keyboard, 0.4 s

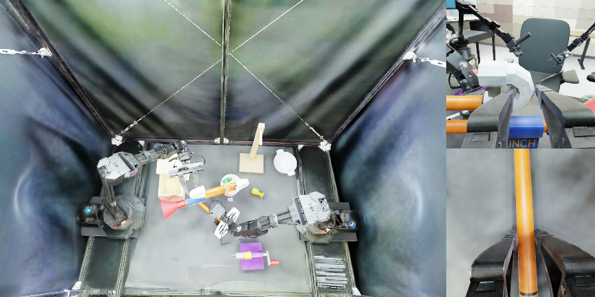R 0 1209 233, -50 77 41, 64 0 77, 16. L -105 970 291, 27 -4 -96, -96 -10 -26, 25. Camera 1225, 2 89 45, 100 -3 0

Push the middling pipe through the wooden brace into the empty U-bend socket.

R> d43 r46 s37 q21 x16 L> x25
